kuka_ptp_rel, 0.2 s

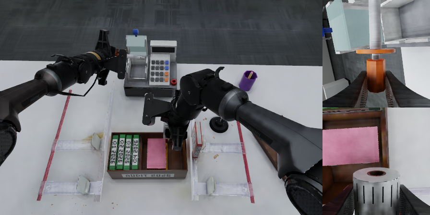R joints 32 103 -73 10 60 -60, 294 -72 134, 3 11 -99, 100 -6 2, 46. L joints -18 116 -83 -3 5 86, 551 112 169, 80 -24 -55, -53 15 -83, 19. Camera 13 -38 692, 54 0 -84, 0 -100 0

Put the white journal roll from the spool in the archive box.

R: PTP_REL {A1 2.87, A2 -0.36, A3 2.78, A4 -2.26, A5 -0.77, A6 1.96}
R: GRIP(35.3)
L: PTP_REL {A1 0.54, A2 2.67, A3 -6.15, A4 -0.06, A5 6.63, A6 -2.48}
L: GRIP(5.1)
